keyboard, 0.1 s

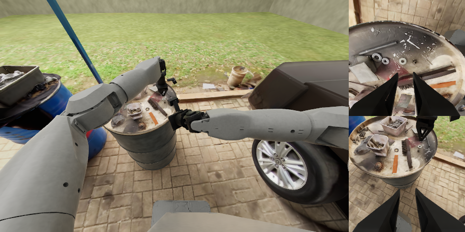R -5 466 357, -37 70 61, 85 -1 52, 34. L -86 528 631, 3 100 0, 29 -1 -96, 34. Base. Head 0 51. Camera 597, 0 78 62, 100 0 0

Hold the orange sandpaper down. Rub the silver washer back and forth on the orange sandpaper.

R> z2 L> a9 r13 s2
